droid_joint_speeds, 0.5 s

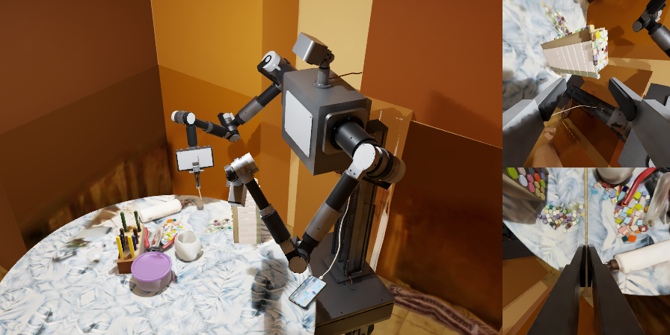R joints 131 -73 -109 -94 49 118 -48, 437 -222 161, 1 29 -96, 99 -14 -3, 1. L joints -123 -87 127 -119 -76 110 -52, 329 88 334, -37 -60 -72, -37 -61 70, 48. Camera 782 1414 1386, -28 -78 -56, -94 34 0

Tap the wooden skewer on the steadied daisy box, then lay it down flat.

[-0.04, -0.07, -0.42, 0.30, -0.46, -0.25, 0.06, 1.00, -0.06, 0.07, -0.11, 0.10, -0.09, 0.06, 0.10, 0.00]
